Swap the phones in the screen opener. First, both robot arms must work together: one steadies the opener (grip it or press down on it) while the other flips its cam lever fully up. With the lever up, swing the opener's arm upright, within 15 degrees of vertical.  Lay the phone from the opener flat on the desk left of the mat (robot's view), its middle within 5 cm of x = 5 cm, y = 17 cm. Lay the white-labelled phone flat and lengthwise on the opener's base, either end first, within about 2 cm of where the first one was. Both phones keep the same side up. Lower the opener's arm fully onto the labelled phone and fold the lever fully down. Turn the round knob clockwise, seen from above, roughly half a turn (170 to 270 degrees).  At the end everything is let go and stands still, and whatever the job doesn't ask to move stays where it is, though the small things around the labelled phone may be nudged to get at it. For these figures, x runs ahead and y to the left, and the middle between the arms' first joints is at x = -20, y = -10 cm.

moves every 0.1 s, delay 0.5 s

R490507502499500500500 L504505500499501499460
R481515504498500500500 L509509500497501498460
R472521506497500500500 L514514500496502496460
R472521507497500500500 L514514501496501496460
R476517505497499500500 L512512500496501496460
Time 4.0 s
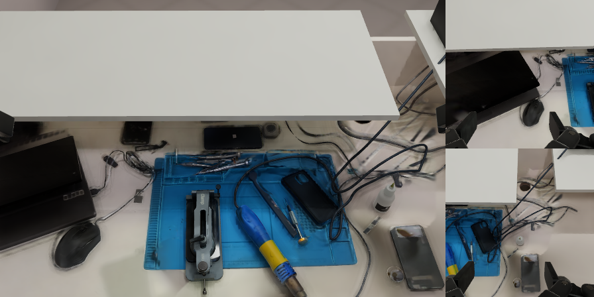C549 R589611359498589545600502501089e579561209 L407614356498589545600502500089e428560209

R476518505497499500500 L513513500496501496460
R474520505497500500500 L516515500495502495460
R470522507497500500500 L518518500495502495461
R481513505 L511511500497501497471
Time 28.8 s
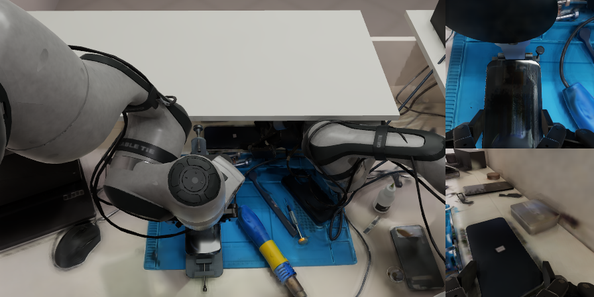C549 R513703436422548540545499589084e627624333 L487692367499593537600499505072e437541300

R498502500
R498502500
R498502500
R498502500
R498502500
R498502500
R500501500499502500490 L495499496499505501490
R501500501499507501490 L490498493498510501490
R507498500499509501490 L483498490498514500490
R511498497500508500490 L479499491498516501490
R518498497499506500490 L476501488498517501490
R521498498499507499490 L476501487498518501490
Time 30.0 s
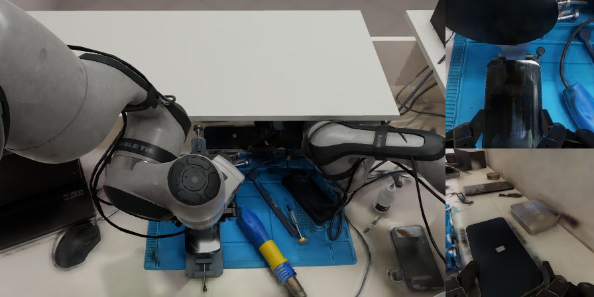C549 R513703436422548540546500589084e627623333 L487692366499593537600501502072e436541299

R520498499499508499490 L473502485497518500490
R517498499498509498490 L471503485496518500490
R512498500497510497490 L471504484496519499490
R509499501497511496490 L471505483496519499490
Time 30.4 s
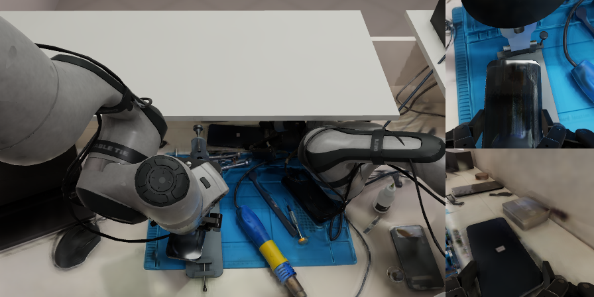C549 R518703436427548549556500583084e627621333 L478692362505594534598502479072e432539298

R503499503497511497490 L472506483497518499490
R499500504498510498490 L472507482496518499490
R499501503499507499490 L473506481497518499490
R499502501499504500490 L473506481497518498490
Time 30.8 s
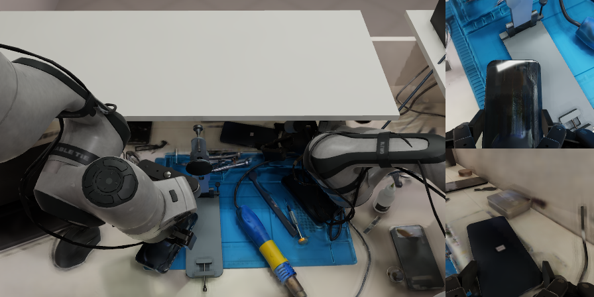C549 R526703436435551556566501575083e627615334 L467693355513596527588501453072e427539298

R499502500 L476506480498518498490
R499502499 L477506481499519497490
R499502499499500500514 L479504483500519497490
R499502499499500500506 L481504483501518497490
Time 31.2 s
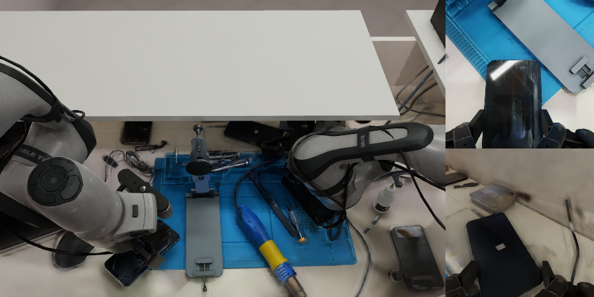C549 R528703437446555563576499565083e621608338 L455695348519596518572498430072e421540301

R498502500500495501506 L484504485502518496490e474506504
R496499501502490503500 L485504486503517495490e470507503
R495496503504487505500 L487504488504516494490
R495496502505487506500 L491505491504515493490
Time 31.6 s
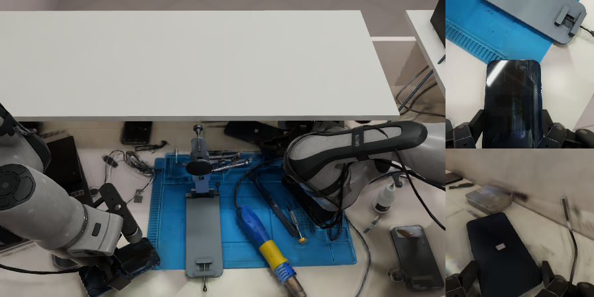C549 R528703438447556564577500564083e620608339 L445697340526596510549496413072e413541303

R489497502504489505500 L498509494502508496490
R487498504502491504500 L500513499
R487498504501494502500 L502511500
R489498504501496502500 L503508498
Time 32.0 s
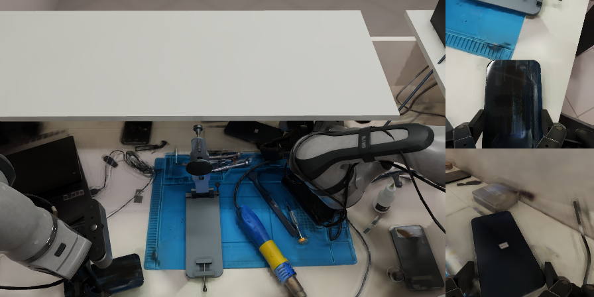C549 R527704438439553558569500573089e624612336 L437698335534594508525499403072e404543305

R494498502 L501506500e482507500
R497498501 L501506500e482507499
R499498501 L501504499
R499498501 L501502499
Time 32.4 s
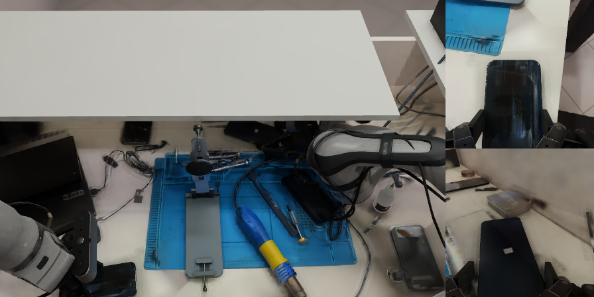C549 R523704438429548551558501581089e629622331 L437702334537593507518500402072e395547306

R499498501 L502502499499500499515
R499498501 L502502499499500499515
R499498500 L501501500500500499515e494503501
R499498500 L501500500500500500508e495502499
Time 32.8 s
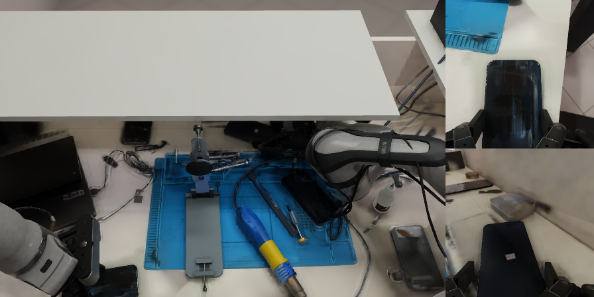C549 R522704439428547551558500582089e629624331 L437704334537593507518500402072e391548306

R500498500 L500491498
R500498500 L502483499
L504475506499498503500
L503478507498495506500
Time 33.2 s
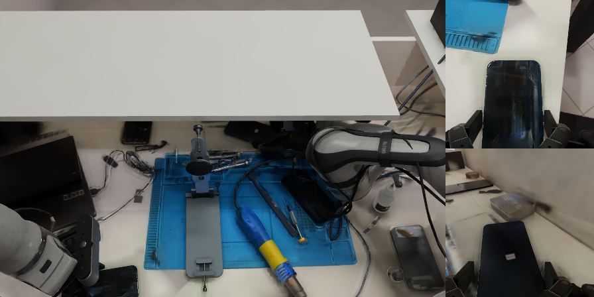C549 R522704439428547550557501582089e629624331 L437704334538592507518500402087e391548306

L503484502498495505500
L502488502499495505500
L500490501499495504500
L500491502499496504500
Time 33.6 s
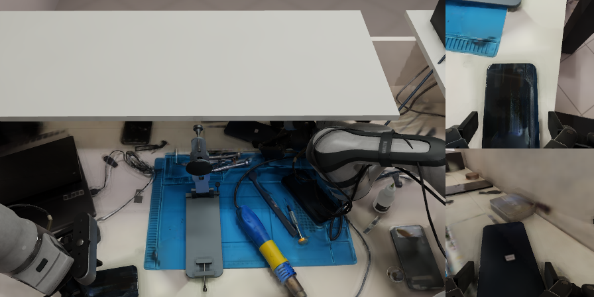C549 R522704439427547550557501582089e629624331 L437699334536593507520500402087e398545305

L502492503499497503500
L500495501499498502500
L500495501499497503500
L500494502499496504500
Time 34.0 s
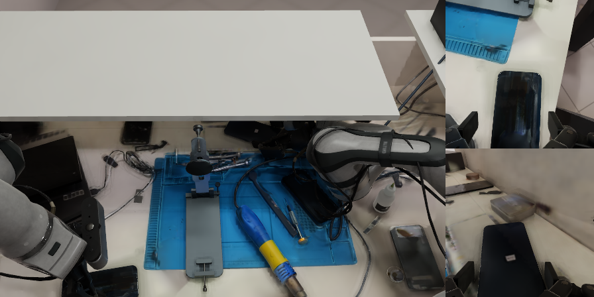C549 R522704439427547550557501582089e629624331 L438693335529595507527499404087e410540300

L503493504499496505500
L503495504499497503500
hold
L496501499
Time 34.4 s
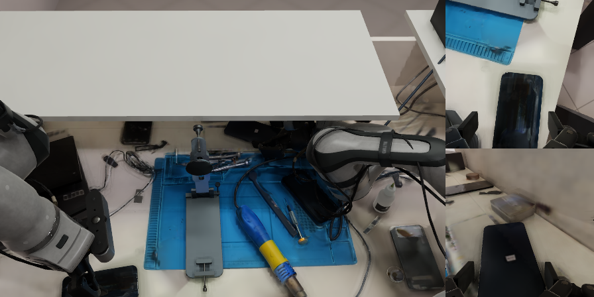C549 R522704439427547551557501582089e629624331 L439691336525597507531499405087e415539297

L497501499
hold
hold
hold
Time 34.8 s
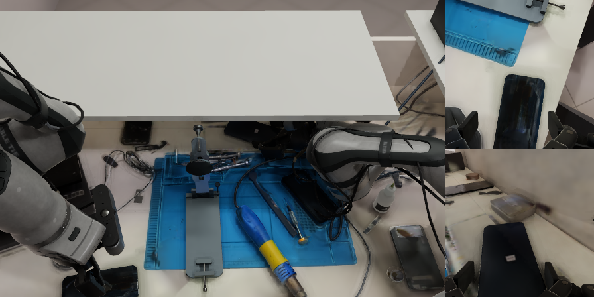C549 R522704439427547551557501582089e629624331 L440688337520598507535500406087e418538296

hold
hold
R500498500500501500460
R500497500500501500460
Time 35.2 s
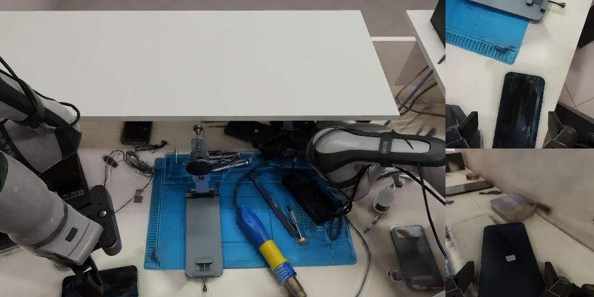C549 R522704439427547551557501582089e629624331 L440689337521598507535499406087e418538296

R499498500500500499460
R500500500500500499460
R501500501499504498460
R501501501498508497460
R500501500497511495490
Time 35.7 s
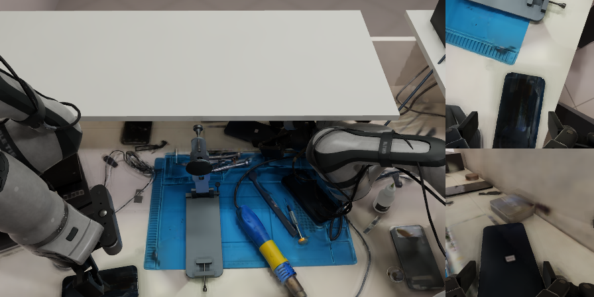C549 R522703439428546551558501581077e629623331 L440689337521598507535499406087e418538296

R500501501496512495490
R502502502496512496490
R502502501497510497490
R502502500499506498490
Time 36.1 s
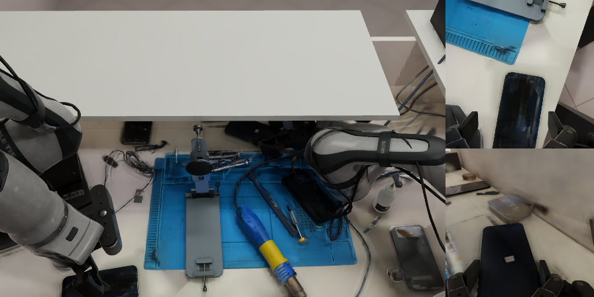C549 R523703439432549554562500578077e626619334 L440689337520598507535499406087e418538296

R501502500499503498490
R502502500
R502502500
hold
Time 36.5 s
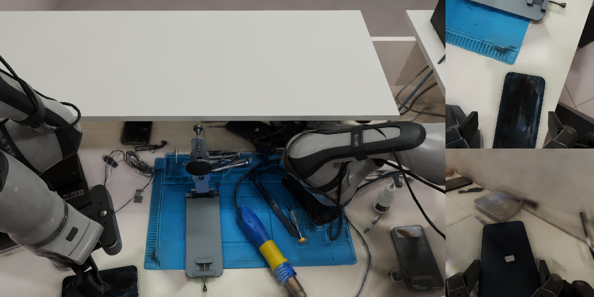C549 R523703439444555562574501567077e618609340 L440689337520598507535499406087e418538296

hold
hold
R500501500500500500514
R500501500500500500513
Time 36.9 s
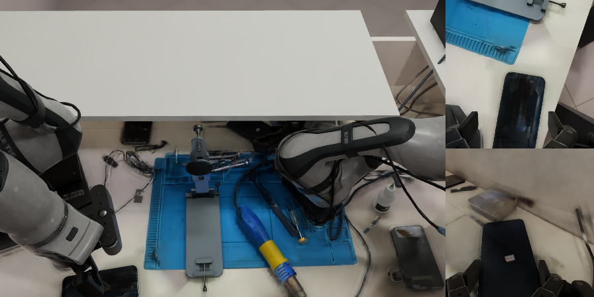C549 R523703439446556563576500565076e615607341 L440689337520598507535499406087e418538296

R500501500500500500513
R499500501500500500507
R499498501
hold
hold
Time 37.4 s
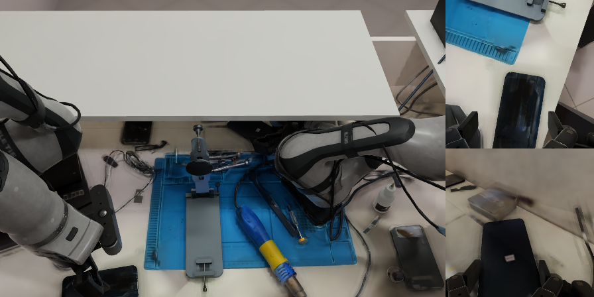C549 R523703439446556563576500565082e615607341 L440689337520598507535499406087e418538296

hold
hold
hold
hold
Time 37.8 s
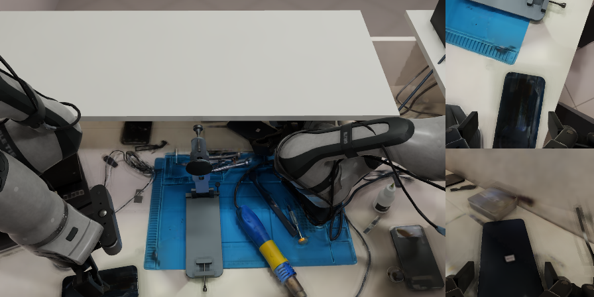C549 R523703439446556563576500565089e616608341 L440689337520598507535499406087e418538296

R500500500501496502500
R499500499503491503500
R501500500504488504500
R502500499503489504500
R498499500502492503500
R497499502501496502500
R498501502
R498501501
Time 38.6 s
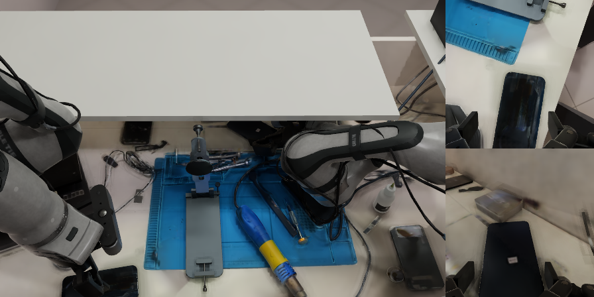C549 R523704439439553559569500572089e620611338 L440689337520598507535499406087e418538296

R499501500501500500460
R499501500501500500460
R500501500500500500460
R500500501500500500460
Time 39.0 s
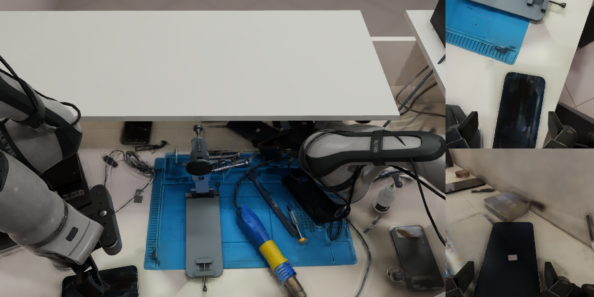C549 R523703439433550555564501577089e626618334 L440689337520598507535499406087e418538296

R500500501500500500460
R500500500500500500460
R500500500500500500460
hold
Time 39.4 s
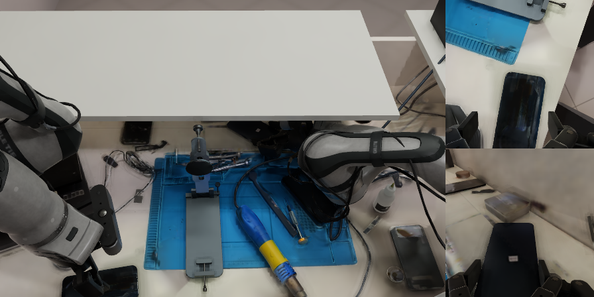C549 R522703439433549555564500577073e626618334 L440689337520598507535499406087e418538296

hold
hold
hold
hold
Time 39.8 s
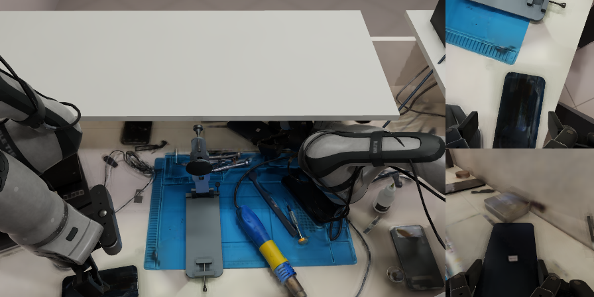C549 R523703439433549555564500577073e627618334 L440689337520598507535499406087e418538296

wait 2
R500499500
R501496499
R501494499
R502491498501500501490
R502490498
R502493498
R500496499
R499497500
R500497501
R501498500
hold
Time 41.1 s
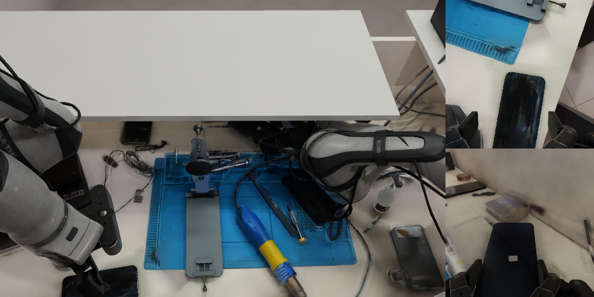C549 R523701438432549556564500577073e627617333 L440689337520598507535499406087e418538296

hold
hold
hold
hold
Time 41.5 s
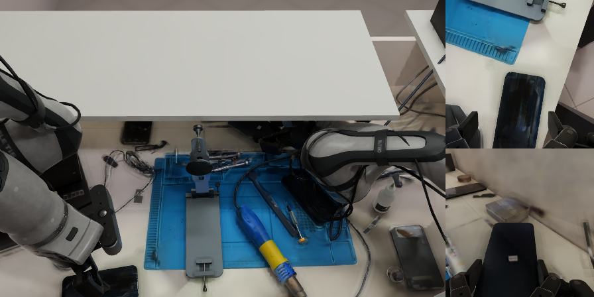C549 R523700438432548556564500577073e628617333 L440689337520598507535499406087e418538296

hold
R496493496501502504490
R492485491502503508490
R490482482503504510490
R493484476503504509490
R494485471501503509490
R492486468500502509490
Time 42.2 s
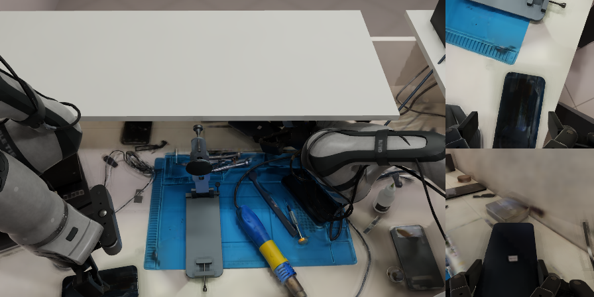C549 R523699438432547556564501577073e629618332 L440689337520598507535499406087e418538296

R497492481500501505490
R497494479499500504490e507500492
R495495474497499505490
R496495475497499504490
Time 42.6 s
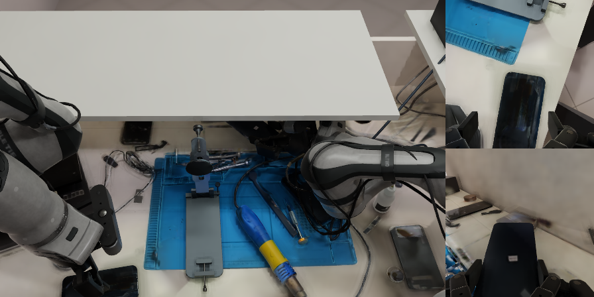C549 R519692429430536561568508573073e633624327 L440689337520598507535499406087e418538296

R500495474496499503490
R499495472494499503490
R497496476495499502490
R500496475494498501490
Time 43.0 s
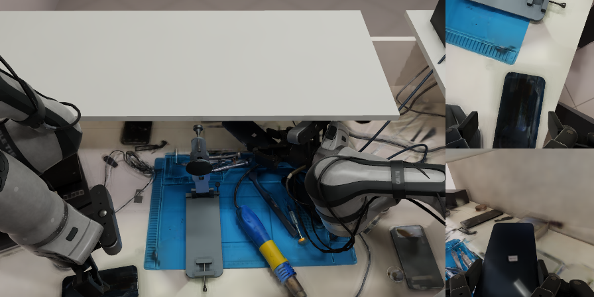C549 R517689419427532561567515573073e637626322 L440689337520598507535499406087e418538296

R500497472490497500490
R500493465487497498490e502450499
R501490466486497496490
R500491471485498494490
